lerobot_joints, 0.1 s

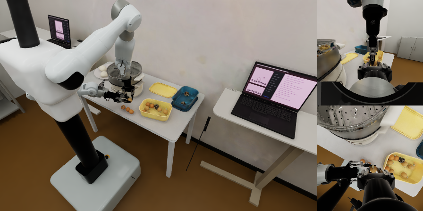R joints 58 74 -126 107 149 -27 18, 393 -131 124, 1 0 -100, 53 -84 0, 36. L joints 61 -68 11 -101 -7 13 16, 390 -135 116, 50 -81 -31, -85 -53 0, 36. Camera -252 -836 913, 61 42 -68, 57 -82 0
{"right_j1.pos": 57.9, "right_j2.pos": 73.9, "right_j3.pos": -125.6, "right_j4.pos": 107.0, "right_j5.pos": 149.1, "right_j6.pos": -27.2, "right_j7.pos": 17.9, "right_grip.pos": 40, "left_j1.pos": 61.4, "left_j2.pos": -67.9, "left_j3.pos": 11.5, "left_j4.pos": -100.6, "left_j5.pos": -7.0, "left_j6.pos": 13.5, "left_j7.pos": 15.7, "left_grip.pos": 40}

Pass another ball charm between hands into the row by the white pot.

{"right_j1.pos": 57.9, "right_j2.pos": 73.9, "right_j3.pos": -125.6, "right_j4.pos": 107.0, "right_j5.pos": 149.1, "right_j6.pos": -27.2, "right_j7.pos": 17.9, "right_grip.pos": 54, "left_j1.pos": 61.4, "left_j2.pos": -67.9, "left_j3.pos": 11.4, "left_j4.pos": -100.6, "left_j5.pos": -7.0, "left_j6.pos": 13.6, "left_j7.pos": 15.8, "left_grip.pos": 27}
